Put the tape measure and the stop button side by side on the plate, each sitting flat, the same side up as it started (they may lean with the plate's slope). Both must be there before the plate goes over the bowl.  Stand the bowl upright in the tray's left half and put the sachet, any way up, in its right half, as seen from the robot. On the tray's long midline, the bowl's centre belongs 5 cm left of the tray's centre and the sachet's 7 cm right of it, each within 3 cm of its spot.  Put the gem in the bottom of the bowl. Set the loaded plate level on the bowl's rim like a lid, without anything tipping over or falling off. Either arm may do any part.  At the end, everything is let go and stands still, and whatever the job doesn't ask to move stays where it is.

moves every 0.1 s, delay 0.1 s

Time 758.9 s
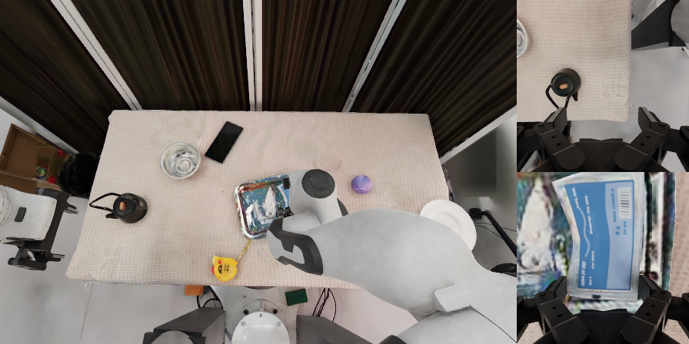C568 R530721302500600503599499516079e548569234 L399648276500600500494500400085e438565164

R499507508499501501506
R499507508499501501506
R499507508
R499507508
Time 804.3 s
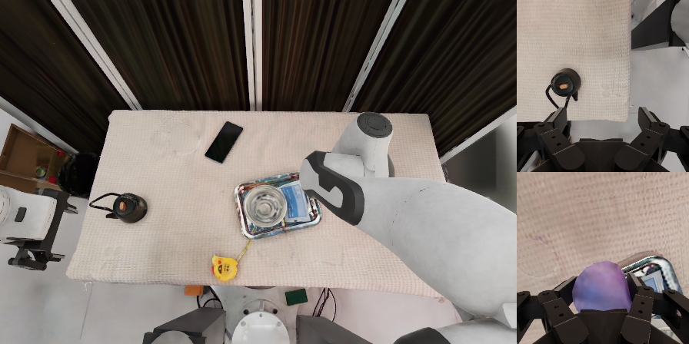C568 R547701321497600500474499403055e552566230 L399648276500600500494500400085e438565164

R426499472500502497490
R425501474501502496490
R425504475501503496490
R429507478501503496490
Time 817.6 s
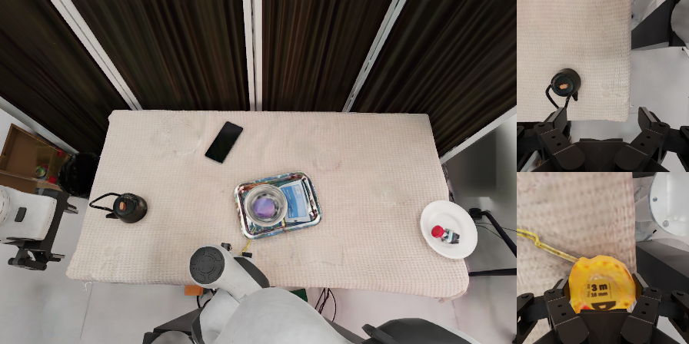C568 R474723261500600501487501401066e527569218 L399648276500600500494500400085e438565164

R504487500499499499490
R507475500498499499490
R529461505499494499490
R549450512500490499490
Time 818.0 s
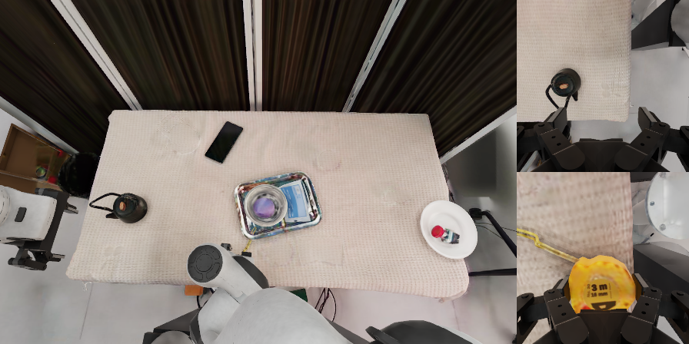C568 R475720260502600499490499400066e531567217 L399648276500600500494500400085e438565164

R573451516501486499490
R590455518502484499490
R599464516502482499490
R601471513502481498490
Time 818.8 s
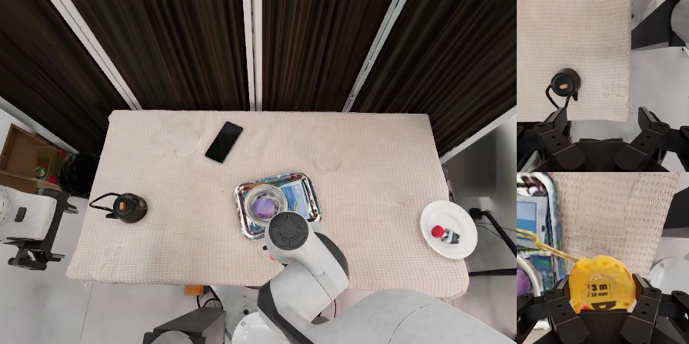C568 R525704273508600499525497403066e559557206 L399648276500600500494500400085e438565164

R592486511503480499490
R590488511503480499490
R589490511503480499490
R587491512503479499490
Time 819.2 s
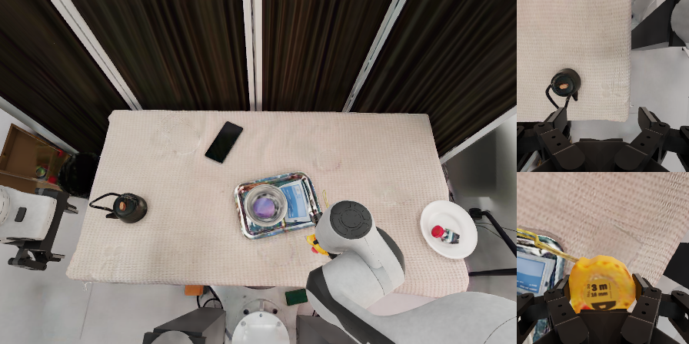C568 R553701279510599502543497410066e568556200 L399648276500600500494500400085e438565164

R586494513504479499490
R585495515505479500490
R584497519506479500490
R585498521506479499490
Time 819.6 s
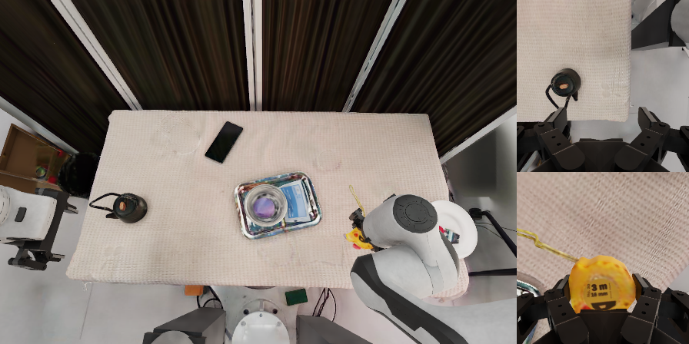C568 R580699282510599505560498420066e574556199 L399648276500600500494500400085e438565164

R587501523506479498490
R588504525505479497490
R589507526504479496490
R590508527504479495490
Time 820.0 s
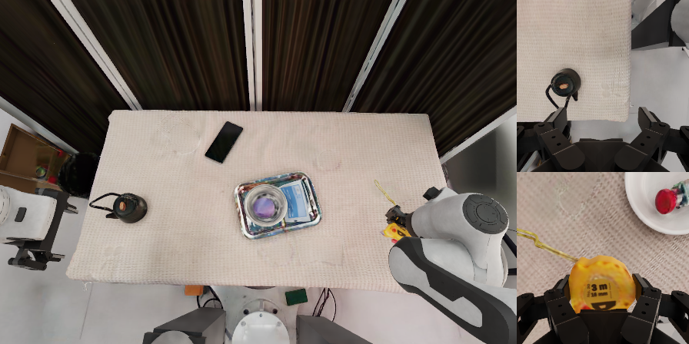C568 R606698287506599511575502434066e576557203 L399648276500600500494500400085e438565164

R587510528504480494490
R572510524503483493490e483516565
R582512523503482493490e494521567
R588517521503482493490
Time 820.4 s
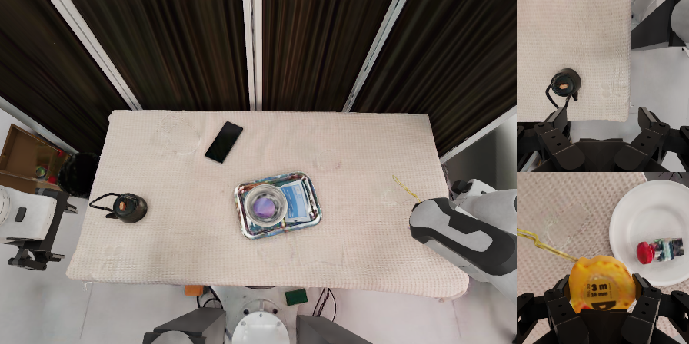C568 R625699293505599516585504448066e574560217 L399648276500600500494500400085e438565164

R593520520502483493490
R575522516500487495490
R556522513499490497490
R532517510499494498490
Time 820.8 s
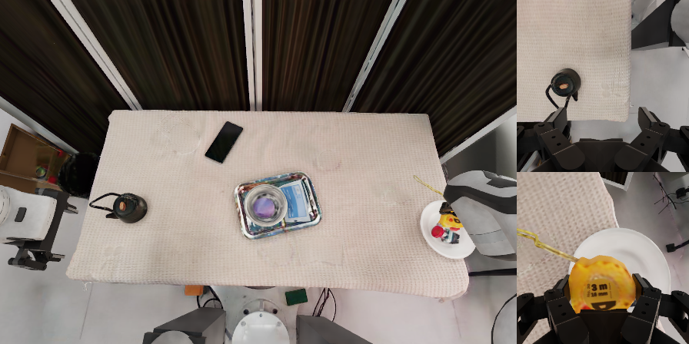C568 R647704297507598519592501462066e577566230 L399648276500600500494500400085e438565164

R517511508500497499490
R510505505
R508501503
R508499501
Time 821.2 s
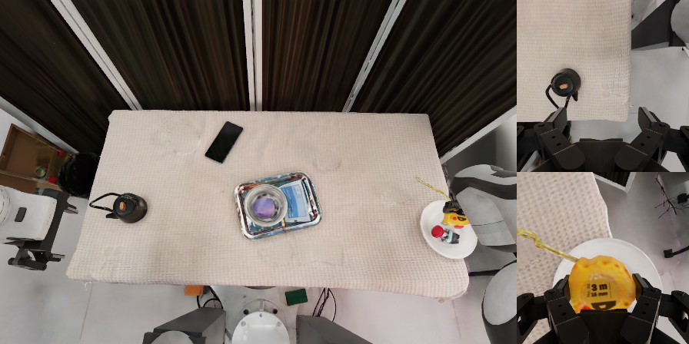C568 R649707299506598519594501465066e579569235 L399648276500600500494500400085e438565164

R509499499
R509499499
R509499498
R509499499
R509500499
R508500499
R508500498
R509500498
R509500498
R509499498
R509499498
R508500498
R508499498
R508499498
R508499498
R508500498
R508499498
R508499499
R507500499
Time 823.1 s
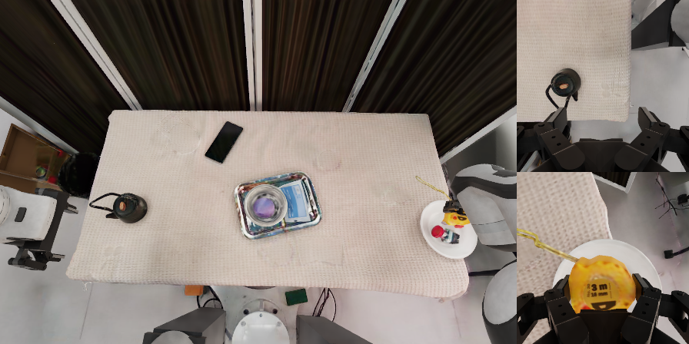C568 R650706299506598519594501465066e579569235 L399648276500600500494500400085e438565164

R507500500
R506500499
R512506503501503497490
R517512507501504496490
R518519507500503495490
R517524506500502495490
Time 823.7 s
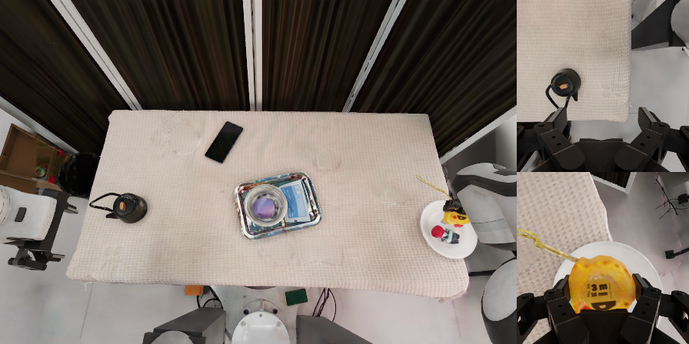C568 R651708300506598520593502464066e580571237 L399648276500600500494500400085e438565164

R515527504500502495490
R514527502500502496490
R513523501500502496490
R514520500500501495490
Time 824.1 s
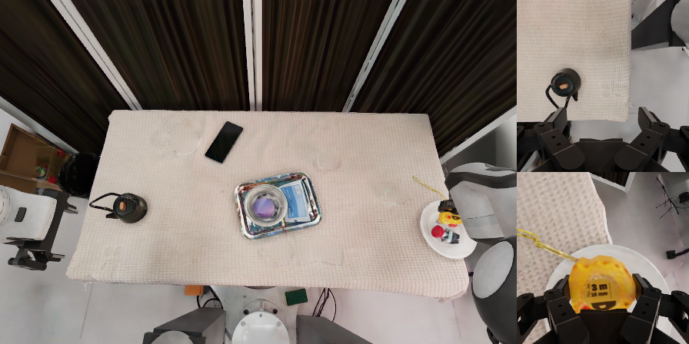C568 R651716301506598519593502463066e582575242 L399648276500600500494500400085e438565164

R514512501501501495490
R513506501501501495490
R512501500501501496490
R512500500500502496490
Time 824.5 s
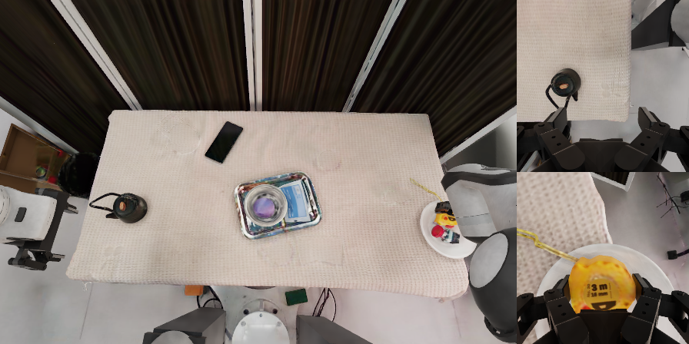C568 R651719301506598519593501463066e584577244 L399648276500600500494500400085e438565164

R511500500500502496519
R511501500500502496519
R511501500500502496519
R511501499500502496512
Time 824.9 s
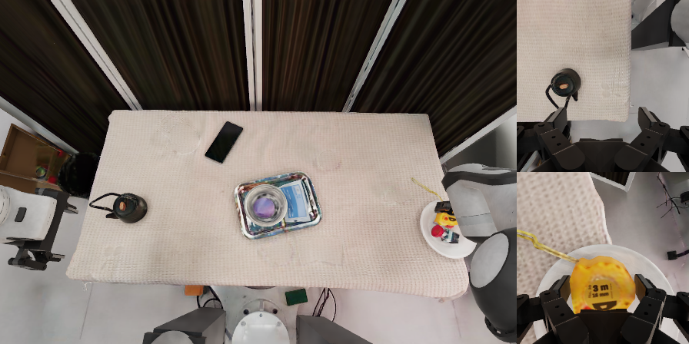C568 R652719301506598520593501463081e584577244 L399648276500600500494500400085e438565164

R510501499500502496500
R510501498500502496500
R510501498500502496500
R510501498500502496500
R510501498500502496500
R510501498500502496500
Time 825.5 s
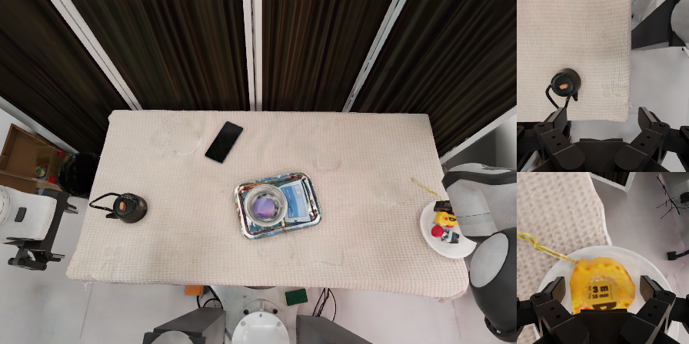C568 R652719301507598520593501463085e584577244 L399648276500600500494500400085e438565164

R509501498500502496500
R506501499
R499501500500500500500
R493500501500498502500
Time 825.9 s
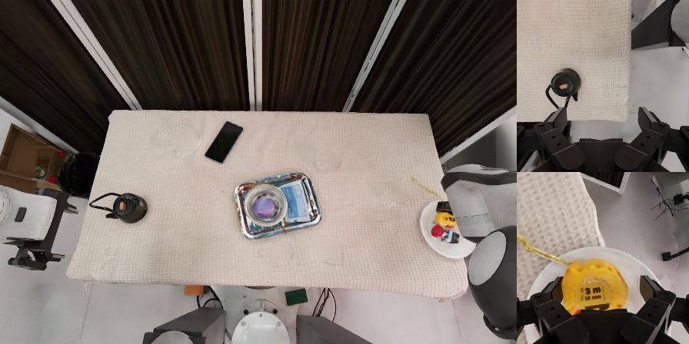C568 R654719301510598519593498463085e584578244 L399648276500600500494500400085e438565164

R494499501
R495499500
R497499499
R497499499
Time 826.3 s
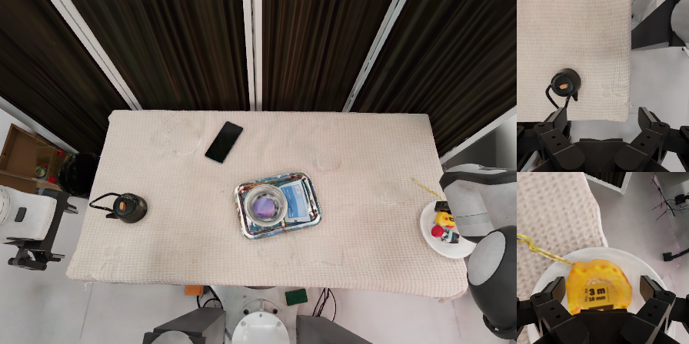C568 R653719301509598520593499464085e584578245 L399648276500600500494500400085e438565164

R497499499
R497499499
R497498499
R497498499
R497498499
R497498499
R497498499
R497498499
R498498499
R499498499
R499497500
R499497500
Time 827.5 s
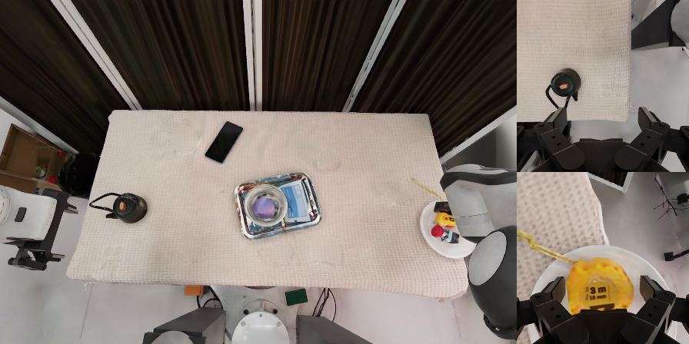C568 R652720301508598519593500464085e584578244 L399648276500600500494500400085e438565164

R499497501
R499497501
R499497501
R499497501
R499497501
R499497500
R499497500
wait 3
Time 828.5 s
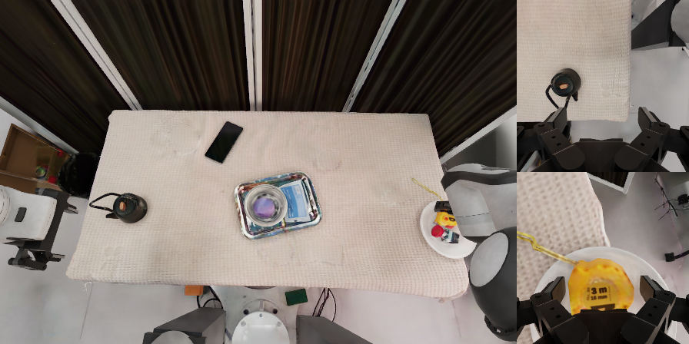C568 R652719301508598520593500464085e584577244 L399648276500600500494500400085e438565164

hold
R497490497499499501500
R494481496
R496465490499499506500
R498453484500502510500
R506455471502506520500
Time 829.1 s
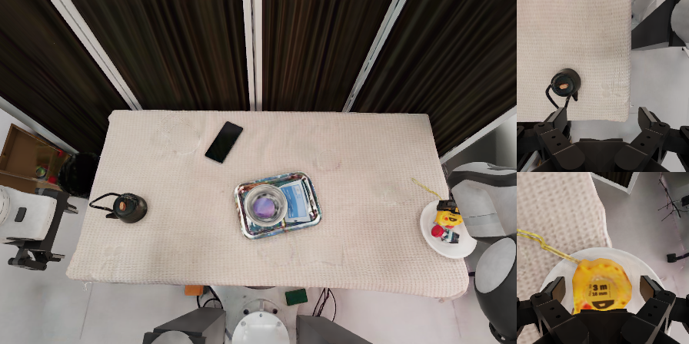C568 R652712301502598520594505467085e585574239 L399648276500600500494500400085e438565164

R513462461504509527500
R521477454506511533460
R530488453507511534460
R533500457510512534460
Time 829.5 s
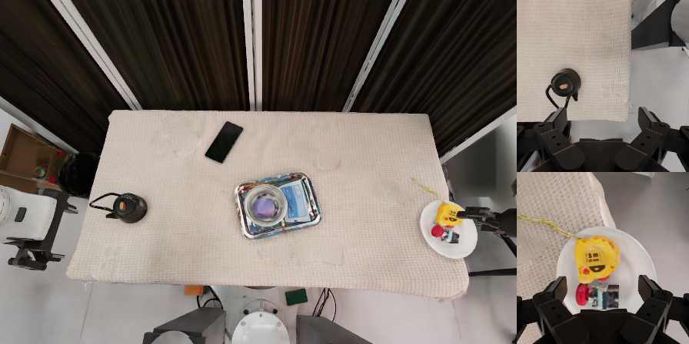C568 R656701288473593527584536460072e591570230 L399648276500600500494500400085e438565164

R535510462511513534460
R534523468511513532460
R534534472511512530466
R527540483508509522476
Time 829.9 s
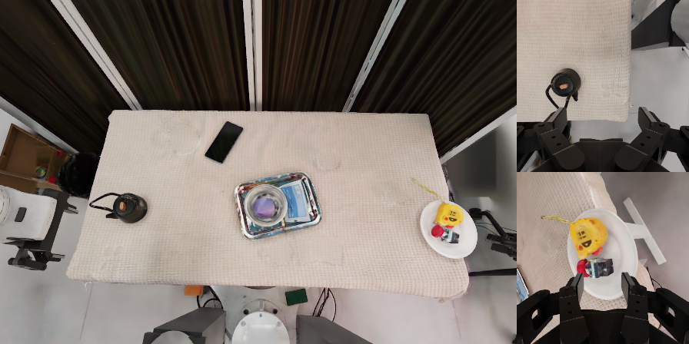C568 R664700273449574545560567457035e605576227 L399648276500600500494500400085e438565164

R520542493505505515485
R512533503502502509494
R507522510500500505500e518523507
R505514511e510514505
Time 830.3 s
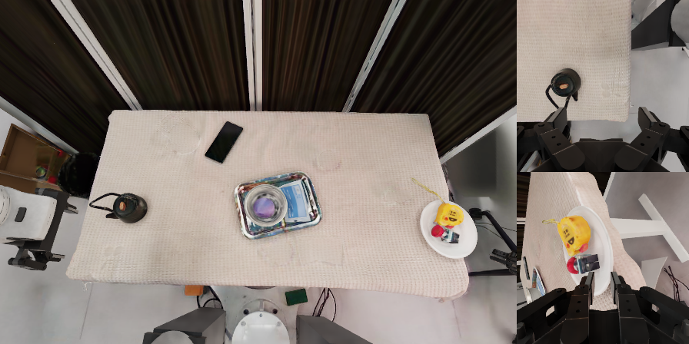C568 R668708269443564551549577459020e616585228 L399648276500600500494500400085e438565164

R505508509
R505508505
R504508502
R503509501497502501500
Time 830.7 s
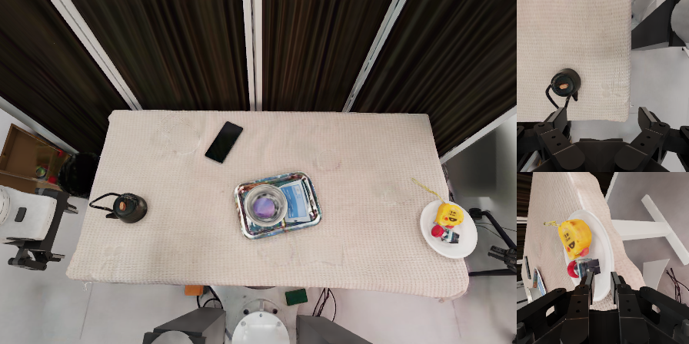C568 R669708271442564551550577460020e618587228 L399648276500600500494500400085e438565164

R503509501497501501500
R503509501497501501500
R503509501497501501500
R503509501497501501500
R503509501497501501500
R503509501497501501500
R502509501
R502507501
R502504501
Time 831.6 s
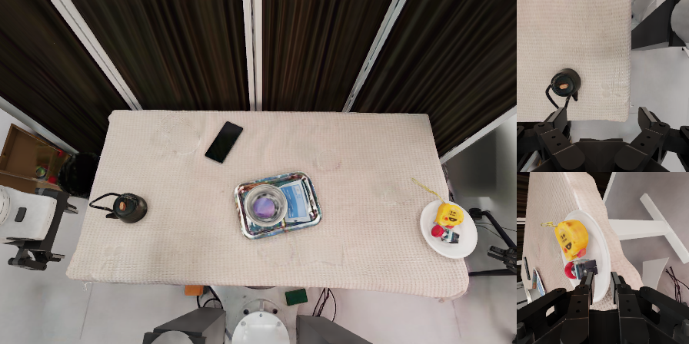C568 R669710271442564550549577458020e618588229 L399648276500600500494500400085e438565164

R502501501
hold
hold
hold
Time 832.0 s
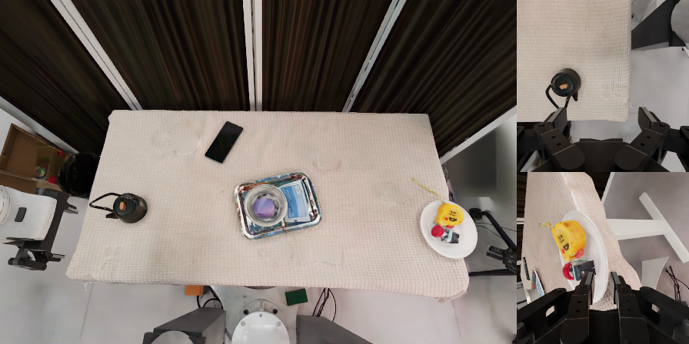C568 R669711271442564550549577458020e619589229 L399648276500600500494500400085e438565164

hold
hold
R497507504
R494515508
R491520511
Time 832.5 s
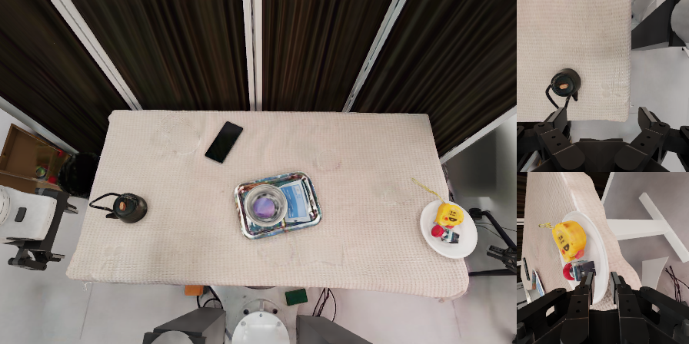C568 R669711272441564550548577458020e619589229 L399648276500600500494500400085e438565164

R490523513
R490521513
R490518513
R490514512
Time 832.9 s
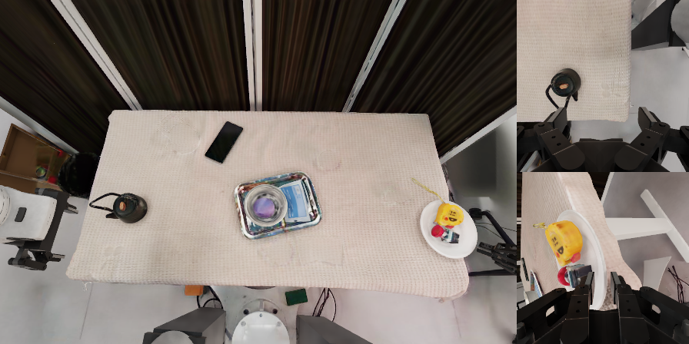C568 R666717275440564549547577458020e619591231 L399648276500600500494500400085e438565164

R490512511
R492509507
R495506503
R497504501
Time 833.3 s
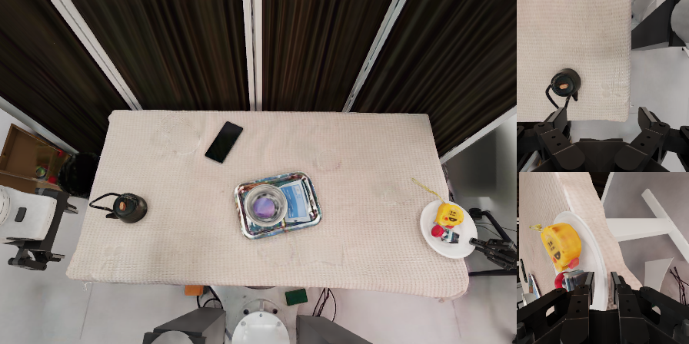C568 R664719278440564549548577458020e619592233 L399648276500600500494500400085e438565164

R498503500
R498503500501502498480
R497503500501502498480
R497503499501501498484
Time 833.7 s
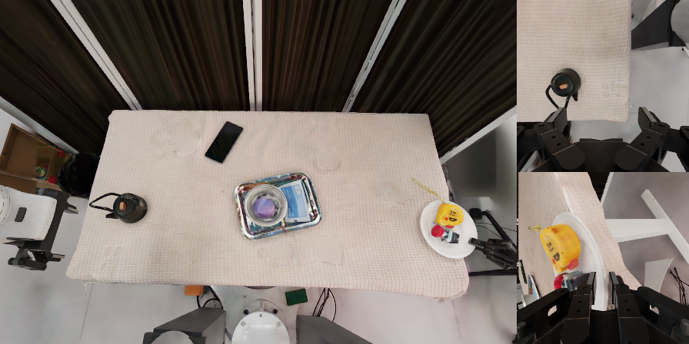C568 R664719278441564550547577457009e619592233 L399648276500600500494500400085e438565164

R497502499501500498491
R497503499501500498491
R497503499501501498491
R497503499
R497503499
R497503499
R497503499
R498503499
R498503499
R498503499
R498503499
R498503499
R498503499
R498503499
R498503499
R498501499502500501491
R497499499505500504491
R497495499509500508491
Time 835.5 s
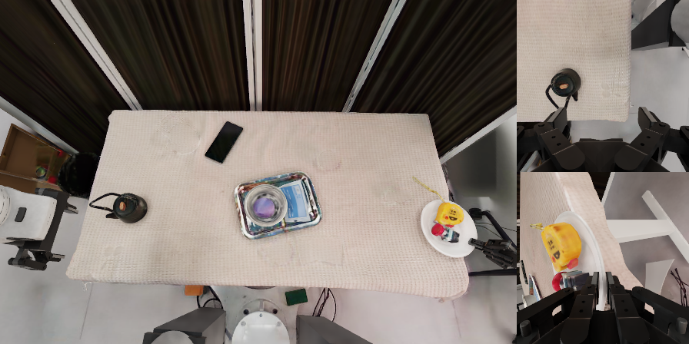C568 R663718278440562551546578458008e620592232 L399648276500600500494500400085e438565164

R498492499513500512492
R495484500513499512493
R492475501511498511494
R475465506509496507494
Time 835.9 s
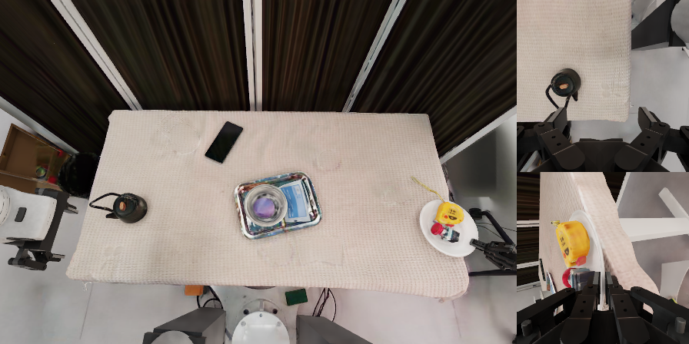C568 R662715277435551556537586464006e622593230 L399648276500600500494500400085e438565164

R460456512507494504494
R443454515506493502494
R429455513504492501494
R420459510503491500494
